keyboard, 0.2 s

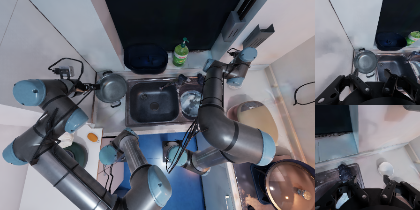R 539 780 481, 25 94 24, 95 -19 -25, 87. L -358 574 268, 0 88 48, 100 0 -1, 88. Camera 990, 0 96 27, 100 0 0

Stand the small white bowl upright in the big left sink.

R> d29 f26 s5 k1 e1
